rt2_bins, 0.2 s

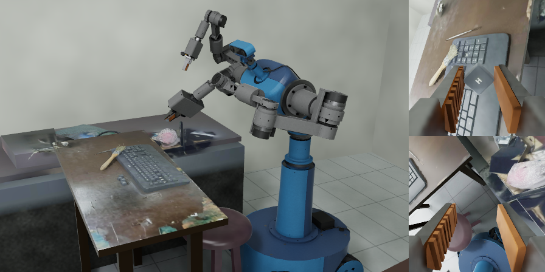R 402 -485 310, 46 1 -89, -54 -79 -29, 30. L 622 -114 176, 57 -51 -64, -82 -25 -52, 21. Base. Camera 1223 1699 784, -37 -86 -34, -92 39 0

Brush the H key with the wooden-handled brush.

0 128 128 128 128 128 128 151 128 128 128 128 128 128 189 128 127 124
